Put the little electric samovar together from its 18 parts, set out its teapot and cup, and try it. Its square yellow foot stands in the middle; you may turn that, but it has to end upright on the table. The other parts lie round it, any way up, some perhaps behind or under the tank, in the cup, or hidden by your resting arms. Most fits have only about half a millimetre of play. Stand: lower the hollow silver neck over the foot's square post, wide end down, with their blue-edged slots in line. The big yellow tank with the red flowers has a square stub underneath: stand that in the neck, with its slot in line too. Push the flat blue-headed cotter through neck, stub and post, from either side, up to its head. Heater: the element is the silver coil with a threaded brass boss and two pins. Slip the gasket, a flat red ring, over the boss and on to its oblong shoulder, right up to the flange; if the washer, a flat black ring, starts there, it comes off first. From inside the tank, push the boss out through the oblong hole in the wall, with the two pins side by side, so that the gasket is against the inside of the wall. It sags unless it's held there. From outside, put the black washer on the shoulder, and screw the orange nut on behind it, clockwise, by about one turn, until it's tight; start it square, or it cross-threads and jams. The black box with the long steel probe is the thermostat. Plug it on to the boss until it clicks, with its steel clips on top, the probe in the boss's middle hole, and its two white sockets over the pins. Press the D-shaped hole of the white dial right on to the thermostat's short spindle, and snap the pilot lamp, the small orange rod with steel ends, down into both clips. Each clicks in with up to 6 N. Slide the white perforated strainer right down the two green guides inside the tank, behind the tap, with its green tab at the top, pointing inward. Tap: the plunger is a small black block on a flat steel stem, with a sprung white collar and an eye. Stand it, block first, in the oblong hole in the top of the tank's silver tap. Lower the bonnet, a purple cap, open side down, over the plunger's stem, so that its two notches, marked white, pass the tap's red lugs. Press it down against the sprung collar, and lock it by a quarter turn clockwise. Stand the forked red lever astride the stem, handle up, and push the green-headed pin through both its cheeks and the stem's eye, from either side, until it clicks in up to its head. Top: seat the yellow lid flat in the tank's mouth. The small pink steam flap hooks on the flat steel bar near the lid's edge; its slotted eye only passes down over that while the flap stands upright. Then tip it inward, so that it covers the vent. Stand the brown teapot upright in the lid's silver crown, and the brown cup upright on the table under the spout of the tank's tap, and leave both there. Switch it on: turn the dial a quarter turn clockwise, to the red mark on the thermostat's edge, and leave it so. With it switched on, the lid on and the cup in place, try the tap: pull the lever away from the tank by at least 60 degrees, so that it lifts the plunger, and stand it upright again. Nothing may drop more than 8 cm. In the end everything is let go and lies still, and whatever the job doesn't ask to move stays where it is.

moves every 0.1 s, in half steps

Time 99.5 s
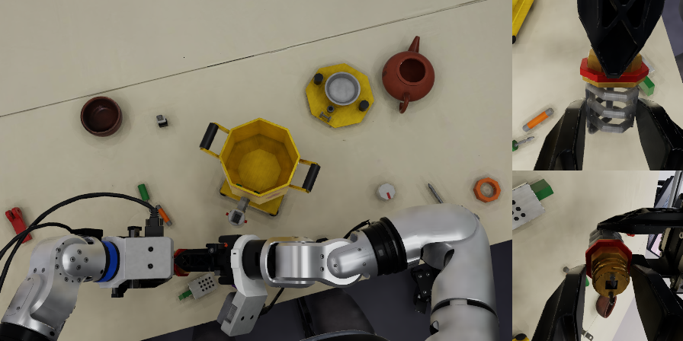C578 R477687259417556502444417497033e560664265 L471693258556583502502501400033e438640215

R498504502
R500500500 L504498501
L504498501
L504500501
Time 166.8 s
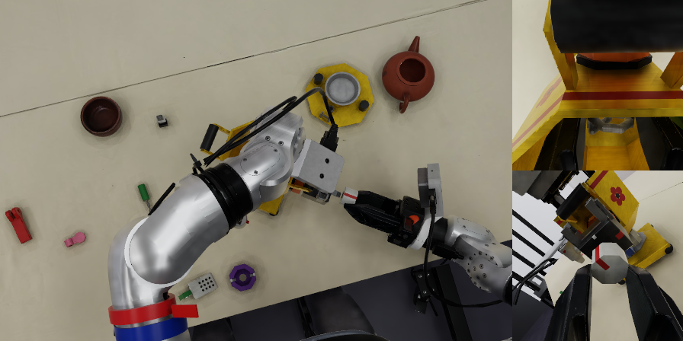C578 R533687280406499535524570567023e594655237 L507687290499600500464500407033e478629258

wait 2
R498500502 L504500499
R493500503
R493500503
R493500503
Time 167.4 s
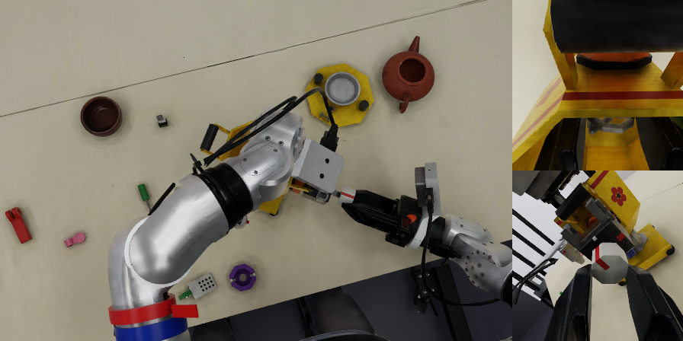C578 R532687280406498534524570567023e594655237 L507687290499600500464500407033e478629258

R491500502 L504500499
R487500503
R487500503
R487500503
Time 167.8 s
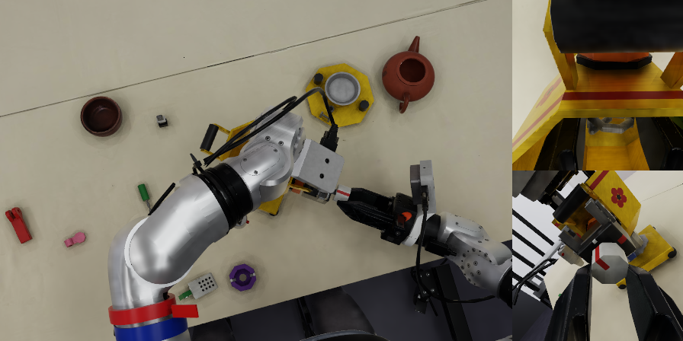C578 R531687281406499534524570567023e593656237 L507687290499600500464500407033e478629258

R487500503
R487500503e497512493
R487500503e497514493
R487498503
